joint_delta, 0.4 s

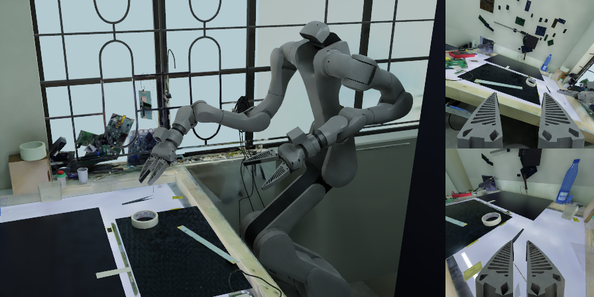R joints -60 -7 -3 -102 -18 -48 49, 661 -81 58, 65 52 -55, 62 -78 -1, 35. L joints 141 -17 -10 -166 -17 31 -11, 353 257 173, 92 -1 -38, 12 -94 32, 119. Camera 955 1633 814, -31 -89 -34, -94 33 0

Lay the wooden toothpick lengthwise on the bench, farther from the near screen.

R488471524492447527622501 L500500500500500500500499
